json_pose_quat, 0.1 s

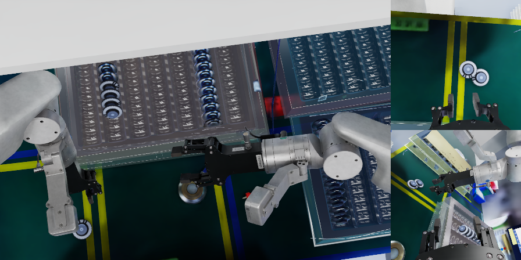R 295 50 193, 5 97 -24, 67 15 72, 53. L 272 261 82, -45 0 -89, -12 99 5, 32. Camera 170 49 1021, 22 -3 -98, -12 -99 0
{"right": {"position": [0.295, 0.050, 0.193], "rotation": [0.203, -0.301, -0.729, -0.580], "gripper": 0.053}, "left": {"position": [0.272, 0.261, 0.082], "rotation": [0.230, 0.063, -0.971, -0.013], "gripper": 0.032}}

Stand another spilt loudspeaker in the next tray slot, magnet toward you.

{"left": {"position": [0.264, 0.268, 0.073], "rotation": [0.272, 0.068, -0.960, -0.022]}}
